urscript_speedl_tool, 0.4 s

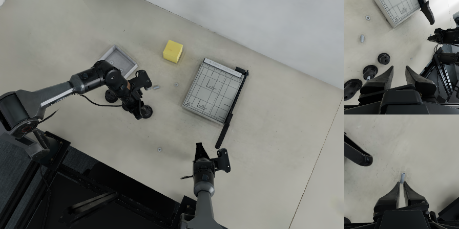R 119 1067 17, 11 99 10, 17 8 -98, 7. L -108 957 208, 35 89 -29, 36 -41 -84, 28. Camera 1101, 0 98 19, 100 0 0

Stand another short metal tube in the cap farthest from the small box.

speedl(in_tool([-0.001, -0.061, -0.006, 0.28, 0.12, -0.67]), a=5) # right
rq_move(255) # right
speedl(in_tool([0.093, 0.085, -0.005, -0.48, 0.35, 0.14]), a=5) # left
rq_move(187) # left
